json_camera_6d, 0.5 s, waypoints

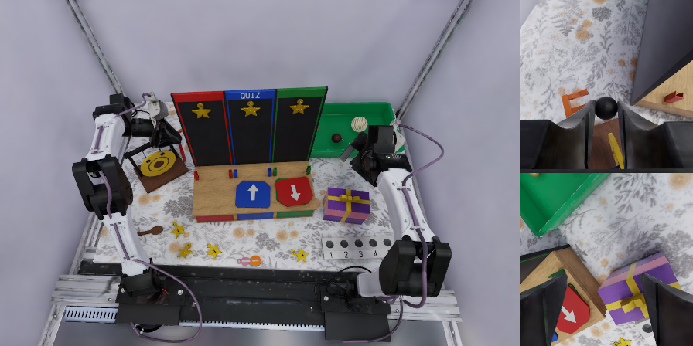R 303 -21 955, 15 -12 98, 77 63 -4, 85. L -278 -122 1026, 88 -2 48, 29 82 -49, 26. Camera 999, 1 -51 -86
{"right": {"position": [0.303, -0.021, 0.955], "rotation": [0.618, -0.764, -0.185, 0.772, 0.634, -0.037], "gripper": 0.085}, "left": {"position": [-0.278, -0.122, 1.026], "rotation": [0.380, -0.572, -0.727, 0.289, 0.820, -0.493], "gripper": 0.026}}

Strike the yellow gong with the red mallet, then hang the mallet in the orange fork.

{"right": {"position": [0.303, -0.021, 0.955], "rotation": [0.618, -0.764, -0.187, 0.772, 0.634, -0.037], "gripper": 0.085}, "left": {"position": [-0.263, -0.132, 1.035], "rotation": [0.386, -0.572, -0.724, 0.292, 0.820, -0.492], "gripper": 0.000}}
